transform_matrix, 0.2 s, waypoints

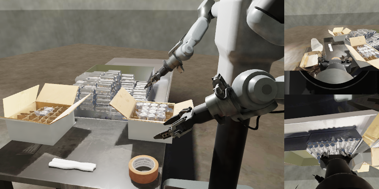R 415 -338 111, 69 -8 -72, 12 99 0, 42. L 300 328 206, 79 -23 -56, -29 -96 -1, 89. Camera 283 920 553, 12 -92 -36, -99 -12 0
right matrix: -0.710 0.116 0.694 0.415 0.083 0.993 -0.081 -0.338 -0.699 0.000 -0.715 0.111; gripper: 0.042
left matrix: 0.537 -0.287 0.794 0.300 -0.169 -0.958 -0.232 0.328 0.827 -0.009 -0.562 0.206; gripper: 0.089

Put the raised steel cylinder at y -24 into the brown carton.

right matrix: -0.711 0.114 0.694 0.416 0.082 0.993 -0.079 -0.339 -0.698 0.001 -0.716 0.109; gripper: 0.043
